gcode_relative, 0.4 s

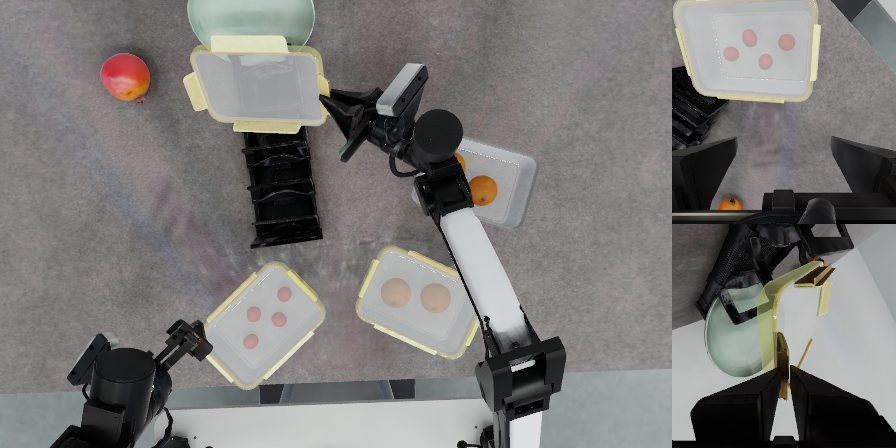R 606 -10 149, 54 83 -17, -67 54 51, 8. L 248 223 176, 23 -7 -97, -65 73 -21, 92. Camera 447 -16 856, -4 0 -100, -3 -100 0

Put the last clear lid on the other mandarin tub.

T1 G91 G1 X-18.9 Y-25.5 Z62.9 A-0.2 B5.3 C-0.7 S0.0
T2 G91 G1 X0.0 Y0.0 Z0.0 A0.0 B0.0 C0.0 S92.2
